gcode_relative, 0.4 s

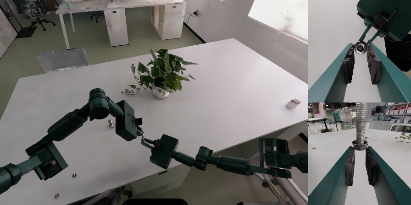R 424 56 121, 47 87 -15, 88 -47 0, 16. L 424 76 227, 7 -40 -92, -99 -17 0, 19. Base. Camera 59 2 853, 66 0 -75, 0 -100 0

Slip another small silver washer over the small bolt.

T1 G91 G1 X0.0 Y0.0 Z0.0 A0.0 B0.0 C0.0 S0.0
T2 G91 G1 X1.5 Y-0.2 Z-14.6 A0.6 B0.4 C0.4 S12.4
M100 (base) 0.0 0.0 -0.1
